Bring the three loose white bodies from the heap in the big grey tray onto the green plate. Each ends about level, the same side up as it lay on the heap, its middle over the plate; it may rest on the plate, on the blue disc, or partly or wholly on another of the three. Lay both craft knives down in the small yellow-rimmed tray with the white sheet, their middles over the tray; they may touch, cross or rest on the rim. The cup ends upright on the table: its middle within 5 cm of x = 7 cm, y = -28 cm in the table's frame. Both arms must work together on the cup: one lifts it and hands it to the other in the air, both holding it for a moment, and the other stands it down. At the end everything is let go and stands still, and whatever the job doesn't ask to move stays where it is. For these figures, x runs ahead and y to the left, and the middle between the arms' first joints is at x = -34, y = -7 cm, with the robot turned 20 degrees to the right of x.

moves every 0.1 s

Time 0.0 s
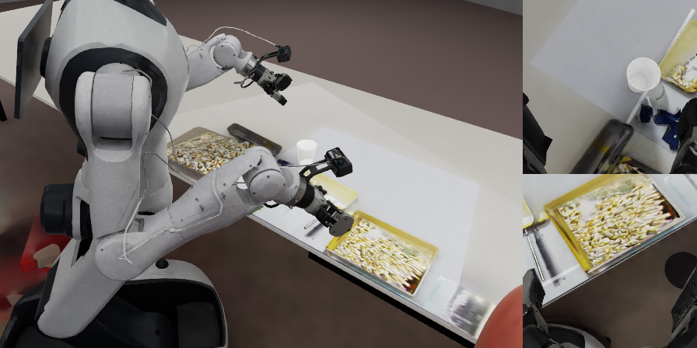C535 R544668456575562525529503404121e429658416 L527655597583554490492493401120e404651574

R497510520496495506460
R494520540492491511460
R495524556490487514460
R494526561489486515460
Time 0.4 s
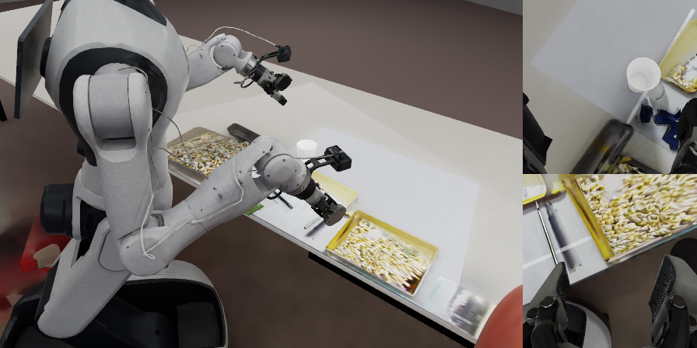C535 R541678471559576526541499409071e440658421 L527655597583554490492493401120e404651574

R495526562488486515460
R495527562489485516461e551491530
R495531559489485516477e549486532
R496535554488486516489
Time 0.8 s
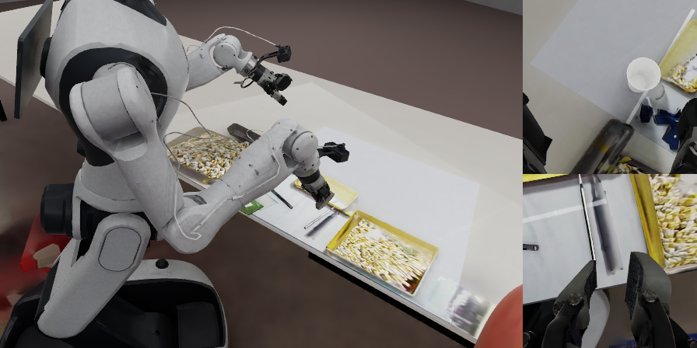C535 R538689492538590523557497418027e457655431 L527655597583554490492493401120e404651574

R496540540489487515500
R499542525490489512500
R500526511494494507500
R500507504498498503500e509494503
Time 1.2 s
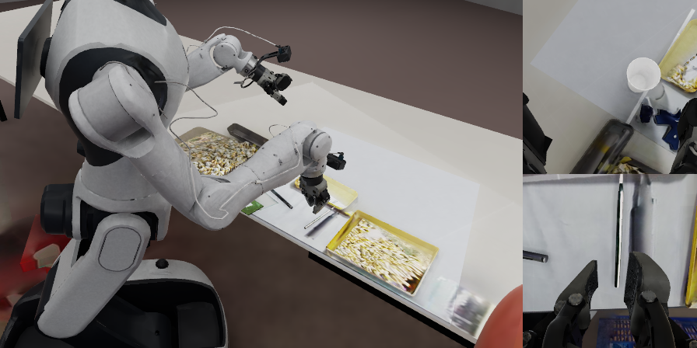C535 R537703504518597515569498428025e469649441 L527655597583554490492493401120e404651574

R501498500
R501500498
hold
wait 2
R502511499
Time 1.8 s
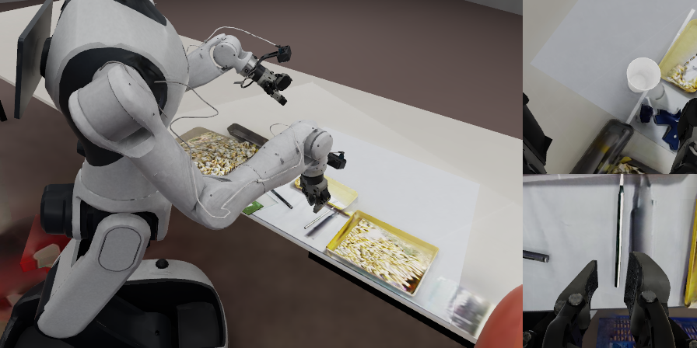C535 R537703504518597515569498428025e470648441 L527655597583554490492493401120e404651574

R504522497
R502524497
R500520498
R499515499
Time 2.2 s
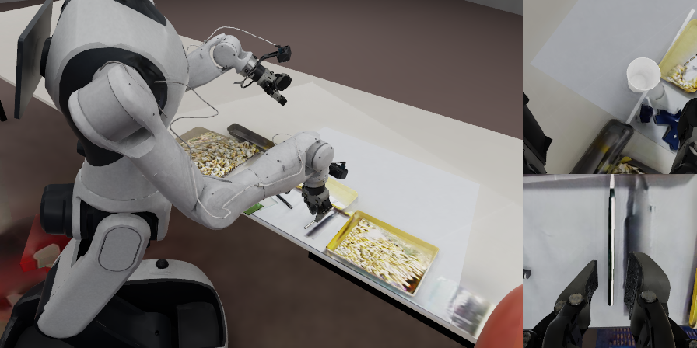C535 R538711503518597515569498428025e470648441 L527655597583554490492493401120e404651574

R498511500e503499496
R499506501500499500476e504498496
R501502499499500499476
R500500500500500500487
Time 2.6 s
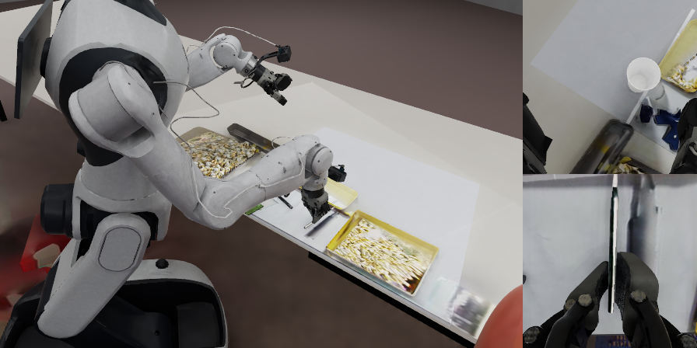C535 R538714503518597515569498428006e470648440 L527655597583554490492493401120e404651574

hold
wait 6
R497492496
R493484492
R496471498504510500496
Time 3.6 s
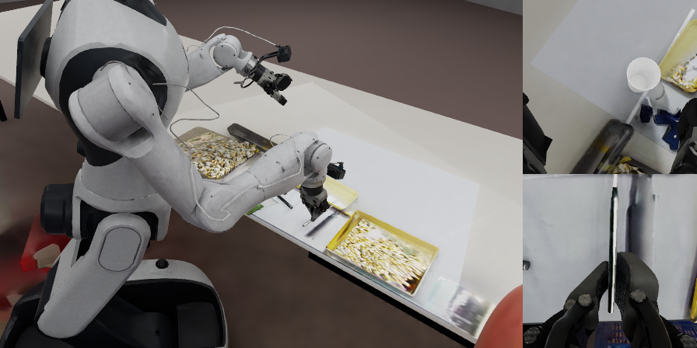C535 R536709501518597515568499426006e470649438 L527655597583554490492493401120e404651574

R501463504507520500496
R511470519509523500496e504496509
R518481533510524500496e509491521
R522491538509524500496
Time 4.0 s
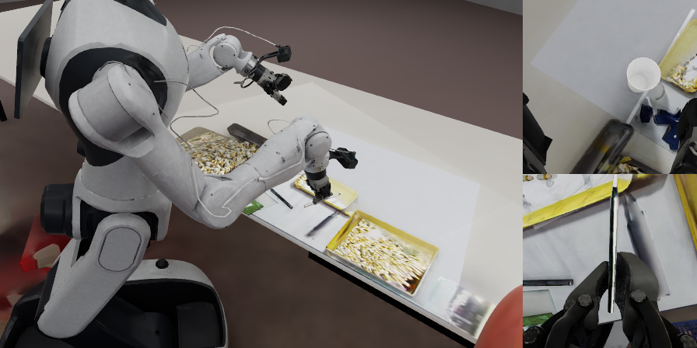C535 R542699510524595520539510408006e471647443 L527655597583554490492493401120e404651574

R522496539509524501496
R521502538509525501496
R521504538509525501496
R519510537510524502496
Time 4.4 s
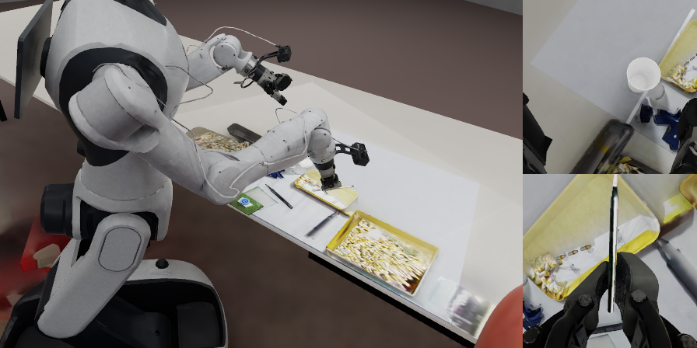C535 R553700525532592522504522403006e472642458 L527655597583554490492493401120e404651574

R518515536510524502496
R508511521505514502496
R498503509502504502496
hold
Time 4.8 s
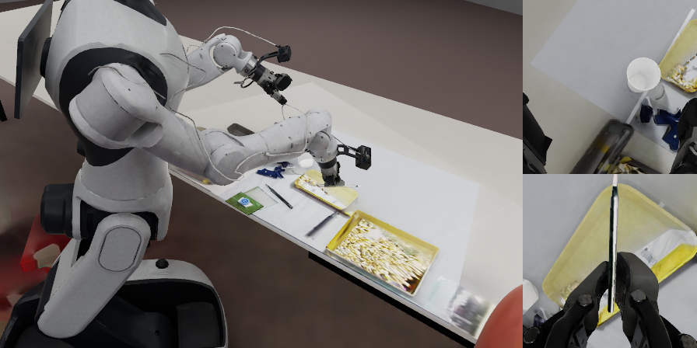C535 R557703532534591523487529405006e473636467 L527655597583554490492493401120e404651574

hold
hold
hold
R500508501
R500515502500499500496
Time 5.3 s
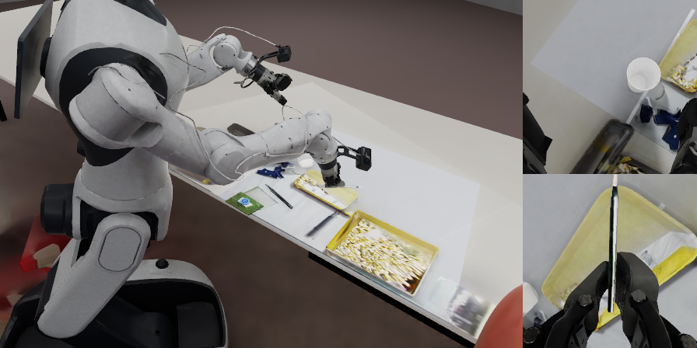C535 R557705532535591523487529405006e473636467 L527655597583554490492493401120e404651574

R498516501
R499512501
R499509502
R499507502
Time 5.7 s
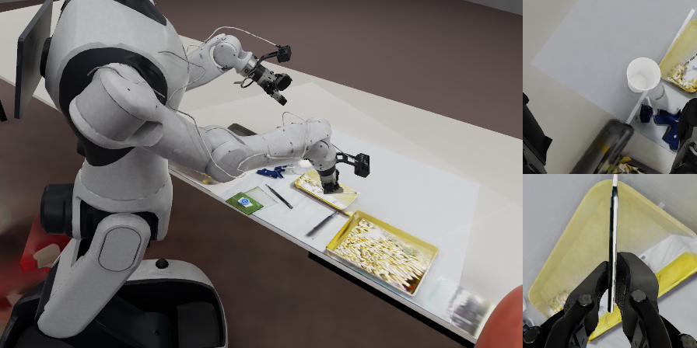C535 R557710532534591523487529405006e474634468 L527655597583554490492493401120e404651574

R500503502500499500514
R500500501500499500514e504499497
R500499501500500500511
R503500497
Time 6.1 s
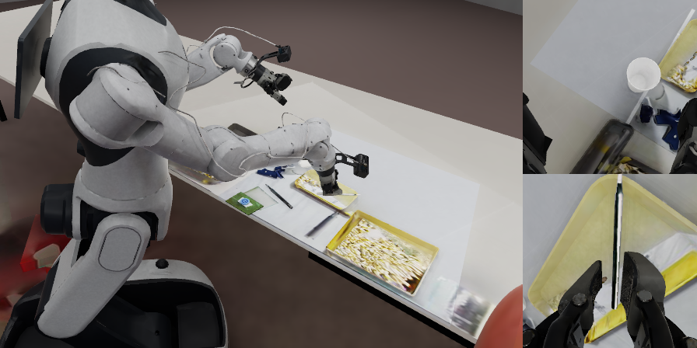C535 R556710533534591524488529405017e475634467 L527655597583554490492493401120e404651574

R502499499
hold
hold
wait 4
R500487499500500500507 L483510503499496507460
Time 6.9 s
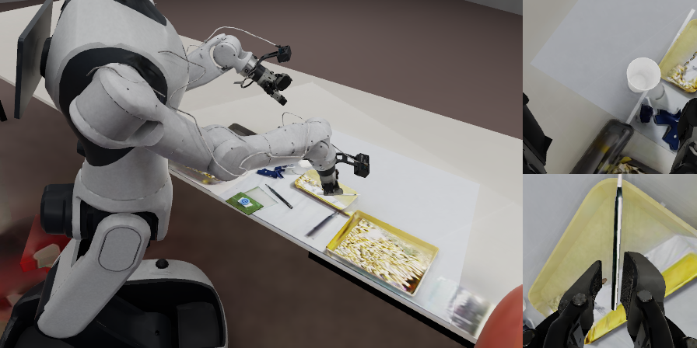C535 R556710533533591523488529405019e475634467 L526656597582556491494493400114e403651574

R500474499500500500507 L466521505498492515460
R502458493501493497504 L454527506497490519460
R500451486501486495500 L451528506497490520460
R502451472500483493500 L450530507497489521460e474488517
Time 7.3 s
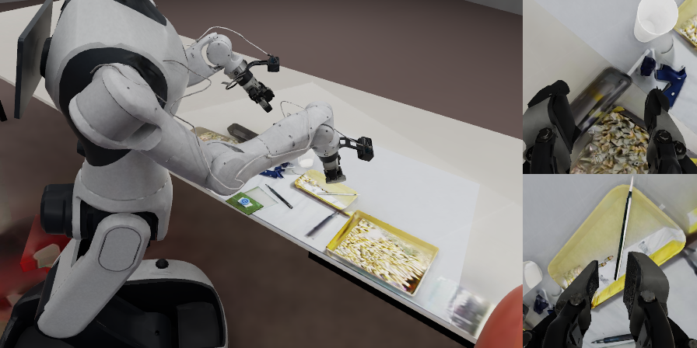C535 R555693529533590529501530405024e474640458 L508668601565576499511489401055e397649574

R500455465501482493500 L450529507497489521461e473484524
R501462455501483492500 L449532507498490522477
R499466452501483493500 L451533505498490522490
R498471448500483494500e506503442 L453536505498489522500e478469542
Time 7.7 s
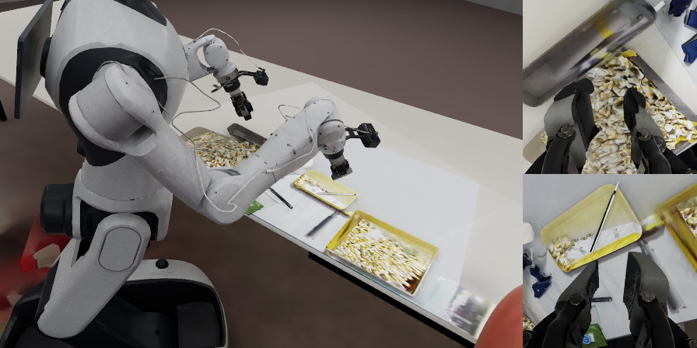C535 R554677512532587539529530409024e475645439 L489682604539592504531491405025e389643583

R500472446501483494500e507498440 L452540506498490523500e482463547
R500474444500483493500 L464543505498492521500
R500473445500484493500 L476543504498492519500
R499478451500486494500e501487450 L490525501498495511500e512486523
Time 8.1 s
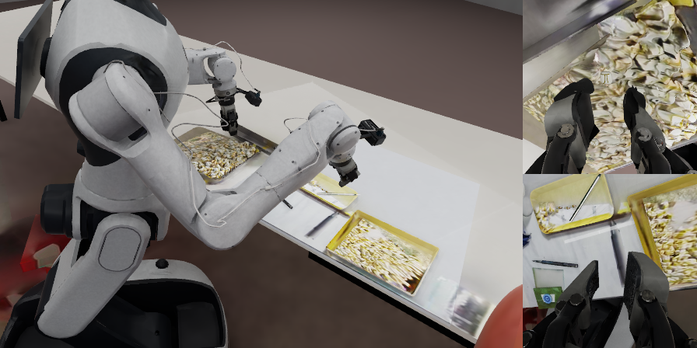C535 R552667491528583548553528420024e476643419 L475699606513599504544498410025e388634596

R500480456501487495500e502483452 L497507501500499503500e504485519
R501489473499493497500 L500500502
R502496490
hold
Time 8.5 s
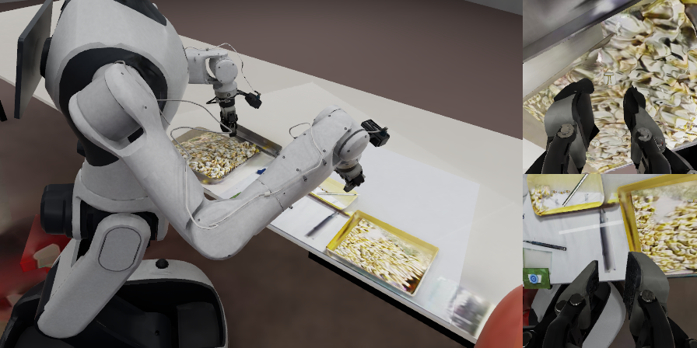C535 R552663482527583550561526425024e476639408 L475700607512599505544499410025e389631600

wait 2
L500508499
L500517499
L499518500e503493509
L500514501e504488514
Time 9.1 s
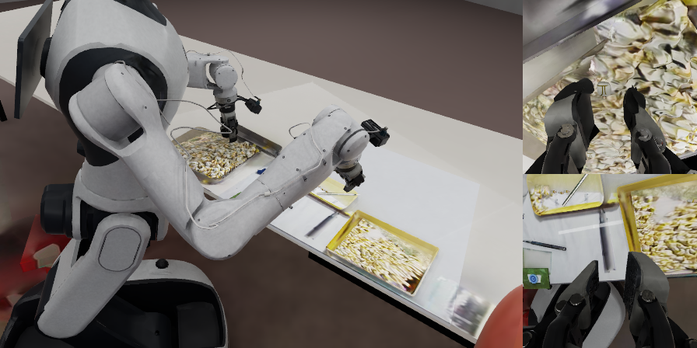C535 R552663482527583550561526425024e476639408 L475705606512599504544498410025e389630601

L499510503
L499509501
L500505501500500500482e503495506
L500502501500500500482e503494507
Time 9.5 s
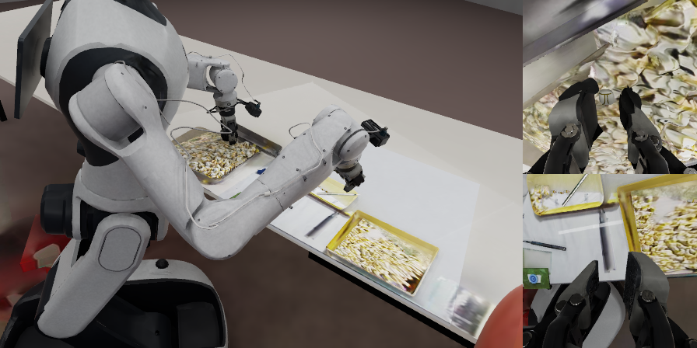C535 R552663482527583550561526425024e476639408 L475708606512599504544499410014e390628603

L500500502501500501490
hold
hold
L499500502
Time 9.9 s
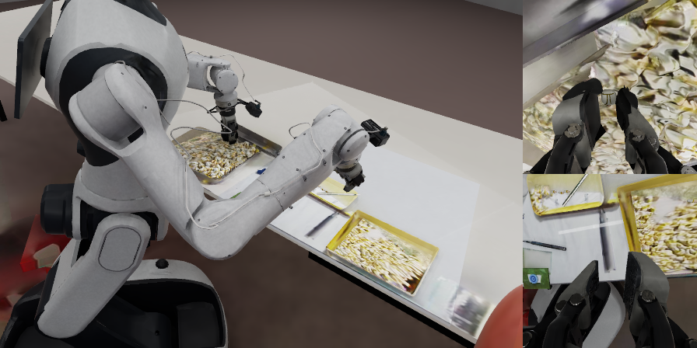C535 R552663482527583550561526425024e476639408 L475708606511599505544499410011e390627604

L500500502
hold
hold
hold
L501487495500502500490
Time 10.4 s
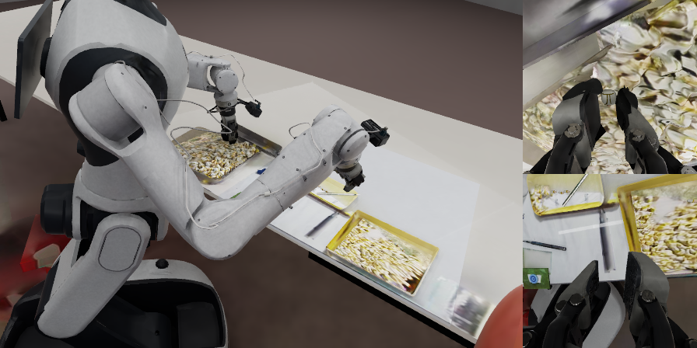C535 R552663482527583550561526425024e476639408 L475707606511599505544500410011e391627605

L503475489
L511475468500511499490
L516481449499520499490e524488517
L519488438499524499490e533493515
